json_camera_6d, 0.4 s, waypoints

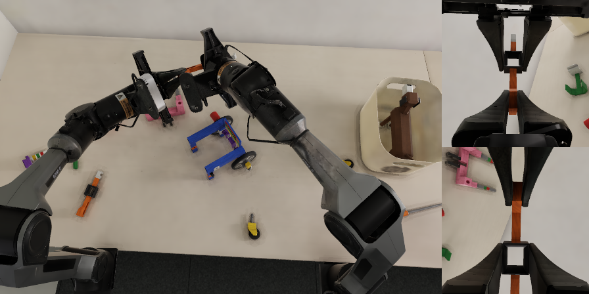R -26 -180 695, -34 -39 86, -30 -82 -49, 26. L -87 -159 698, 77 -52 37, 31 82 49, 8. Camera 878, 0 -37 -93
{"right": {"position": [-0.026, -0.180, 0.695], "rotation": [-0.891, 0.425, -0.156, -0.304, -0.817, -0.491], "gripper": 0.026}, "left": {"position": [-0.087, -0.159, 0.698], "rotation": [0.555, 0.259, -0.791, 0.311, 0.817, 0.486], "gripper": 0.008}}

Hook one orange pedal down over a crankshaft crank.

{"right": {"position": [-0.026, -0.180, 0.695], "rotation": [-0.896, 0.414, -0.162, -0.292, -0.822, -0.489], "gripper": 0.041}, "left": {"position": [-0.087, -0.159, 0.698], "rotation": [0.555, 0.259, -0.791, 0.311, 0.817, 0.486], "gripper": 0.000}}
